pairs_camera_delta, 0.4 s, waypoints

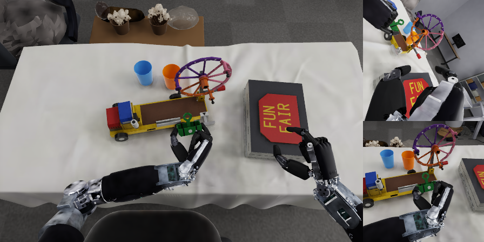R 255 45 608, -61 -60 51, 37 -79 -48, 47, tips 28 6 146, 17 75 142, 2 26 75, -14 30 76, -32 34 79. L 23 21 719, -19 -79 58, 98 -18 7, 69, tips -16 2 143, -7 93 137, 6 33 70, 22 35 69, 39 39 69. Camera 772, 0 -42 -91

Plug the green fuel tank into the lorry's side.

R: position x=+0 y=+0 z=+0 grip=+2 thumb thumb_x=+0 thumb_y=+0 thumb_z=+0 index index_x=+0 index_y=-1 index_z=+0 middle middle_x=+0 middle_y=+0 middle_z=+0 | L: position x=-77 y=+58 z=+38 rotation rx=-26.9 ry=+6.4 rz=-1.1 grip=-46 thumb thumb_x=+0 thumb_y=+0 thumb_z=+0
